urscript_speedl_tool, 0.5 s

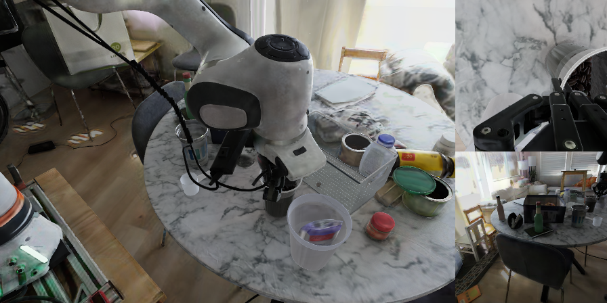R 76 469 369, 4 99 11, 35 -12 93, 5. Camera 577, -5 67 74, 100 7 0

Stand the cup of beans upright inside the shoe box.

speedl(in_tool([0.002, 0.007, -0.057, 0.00, 0.00, 0.00]), a=5)
rq_move(254)
